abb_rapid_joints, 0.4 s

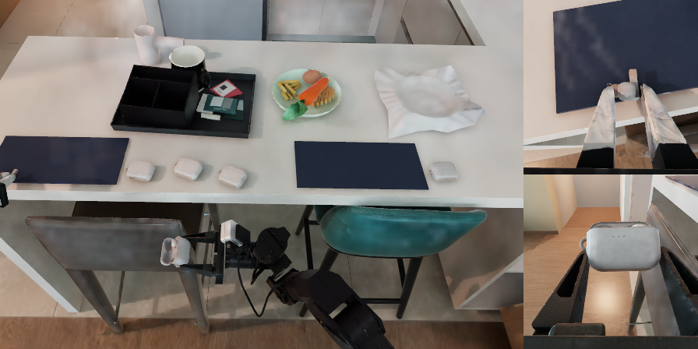R joints 42 165 -101 -73 52 10, 367 176 -1, -8 99 9, 100 8 0, 59. L joints 39 140 -95 -5 -37 27, 509 608 31, 88 -9 -46, -11 -99 -2, 23. Camera 5 15 751, 61 2 -79, 6 -100 2
T_ROB_R: MoveAbsJ [42.1,164.7,-101.2,-73.3,51.8,9.5], vmax, fine, tool0;
T_ROB_R: g_MoveTo 59.4;
T_ROB_L: MoveAbsJ [38.8,139.8,-94.7,-4.7,-36.6,26.8], vmax, fine, tool0;
T_ROB_L: g_MoveTo 23.3;

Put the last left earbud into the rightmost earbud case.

T_ROB_R: MoveAbsJ [42.1,164.2,-101.1,-73.3,51.7,9.5], vmax, fine, tool0;
T_ROB_R: g_MoveTo 19.0;
T_ROB_L: MoveAbsJ [39.7,133.7,-93.4,14.1,-43.1,41.4], vmax, fine, tool0;
T_ROB_L: g_MoveTo 0.0;
